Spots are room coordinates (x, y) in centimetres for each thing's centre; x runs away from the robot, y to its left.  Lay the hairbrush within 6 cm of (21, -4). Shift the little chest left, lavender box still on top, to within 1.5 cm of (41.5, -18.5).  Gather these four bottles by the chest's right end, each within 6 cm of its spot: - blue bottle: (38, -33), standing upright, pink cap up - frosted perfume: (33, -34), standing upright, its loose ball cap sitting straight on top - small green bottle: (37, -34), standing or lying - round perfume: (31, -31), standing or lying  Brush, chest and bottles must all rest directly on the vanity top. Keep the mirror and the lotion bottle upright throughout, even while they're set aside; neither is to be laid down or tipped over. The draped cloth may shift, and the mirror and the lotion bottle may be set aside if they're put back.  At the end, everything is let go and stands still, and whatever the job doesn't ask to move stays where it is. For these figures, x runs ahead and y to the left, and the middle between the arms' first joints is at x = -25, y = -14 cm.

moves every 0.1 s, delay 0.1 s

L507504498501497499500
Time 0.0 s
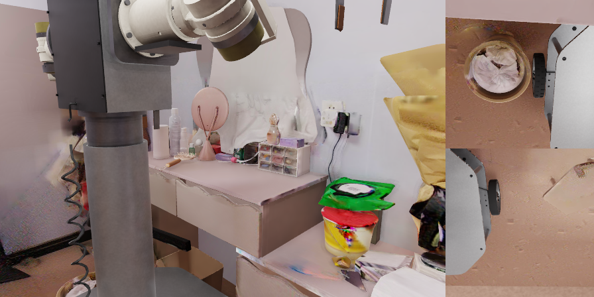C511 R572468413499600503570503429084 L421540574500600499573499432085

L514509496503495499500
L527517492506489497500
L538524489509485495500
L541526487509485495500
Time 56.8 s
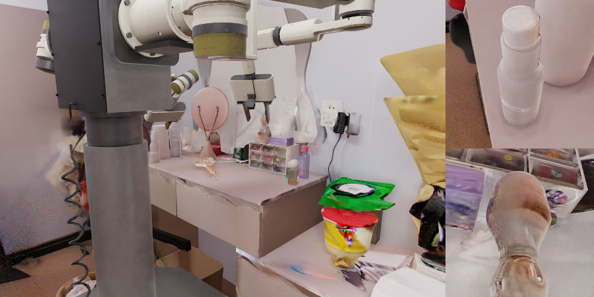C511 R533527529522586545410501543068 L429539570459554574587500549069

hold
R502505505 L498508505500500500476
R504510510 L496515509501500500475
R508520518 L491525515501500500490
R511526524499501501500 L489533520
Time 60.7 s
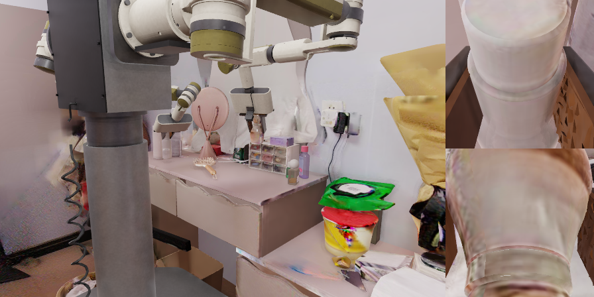C511 R536540534527587542416500554047 L438552590465554577591501541026

R523522468500523500490 L536502533500507500490
R525523466500525500490 L526504542500503500490
R520531472500519500490 L514503535
R515538479500512500490 L506502525
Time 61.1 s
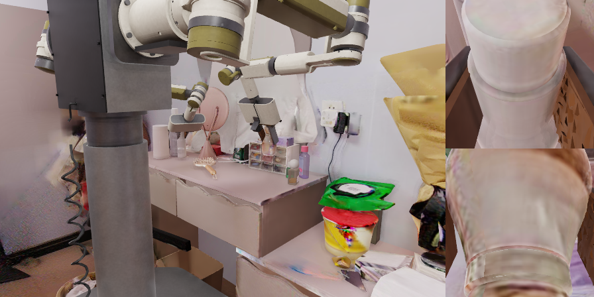C511 R547550521540586531439500579047 L451553605471554579594501535026

R510541486499506500490 L502503519
R505540493 L499503517
R502528496 L499505511
R501517497 L499507505
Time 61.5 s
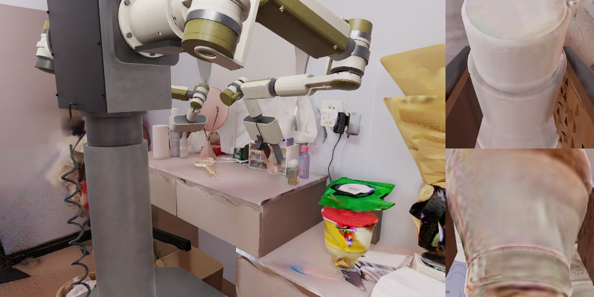C511 R549566517541587528443500582047 L451555611471554579594500535026

R500511500 L500504501
R500510500
R500505500
hold
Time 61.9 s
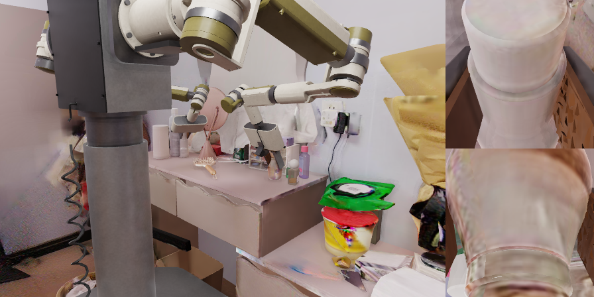C511 R550569517542586528443500582047 L451555612471553579594500535026

R499500500500500500519 L500500500500500500514
R499500500500500500519 L500501500500500500512
R500500500500500500513 L499500500500500500507
L499500500
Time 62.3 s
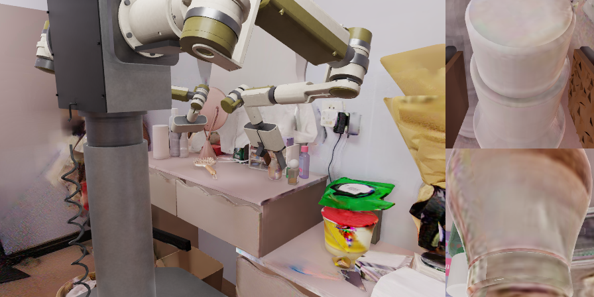C511 R550569517542586528443500582066 L451555612471553579594500535039

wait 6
R495496496 L503497493
R489492492 L506494486
R482486488 L509488476
R478481485500499501500 L510483470
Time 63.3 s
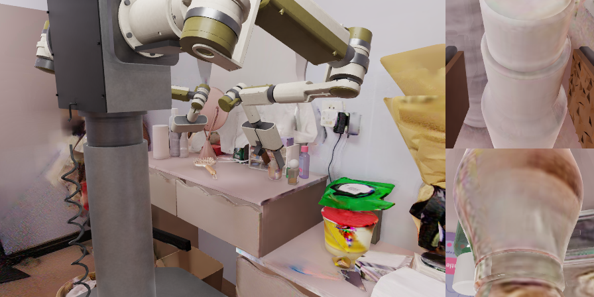C511 R545566514542586528443500582066 L452553606470553579594501535039

R480470487498494503500 L511475468
R485461489496490505500 L511468468
R491456491496489505500 L509474476
R494456492496489505500 L506482485
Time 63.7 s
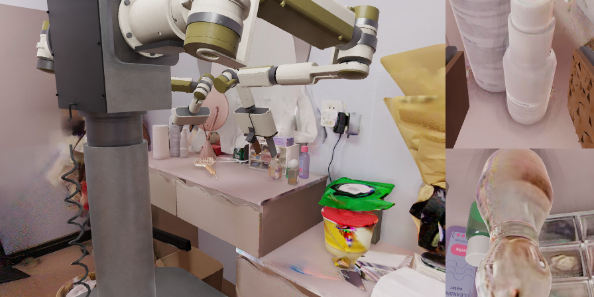C511 R538552509532591528434501575066 L457542594470553579594501535039

R497467495498492503500 L502491493
R499477498499495501500 L501498498
R499490498
R501496500
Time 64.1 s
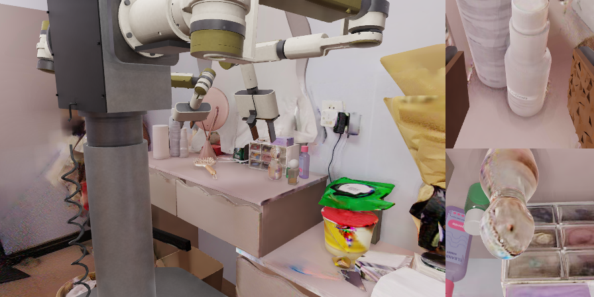C511 R537541507527592528427501569066 L457540592470553579594501535039

hold
hold
hold
hold
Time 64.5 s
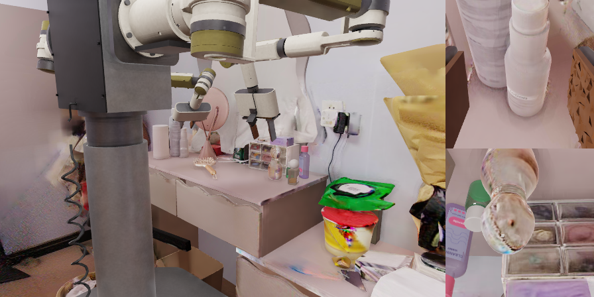C511 R537542507527592528427501569066 L457540592470553579594501535039

hold
hold
hold
hold
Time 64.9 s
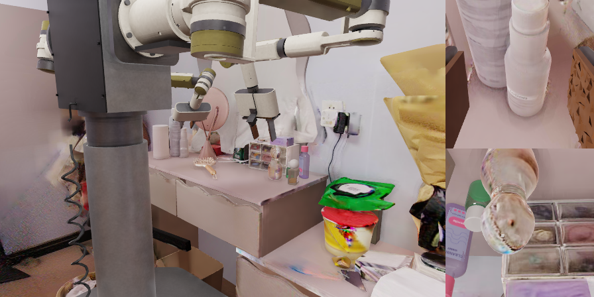C511 R537542507527592528427501569066 L457540592470553579594501535039

hold
hold
hold
hold
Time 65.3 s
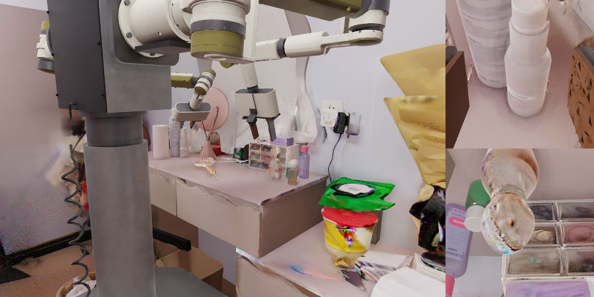C511 R537542507527592528427501569066 L457540592470553579594501535039

done
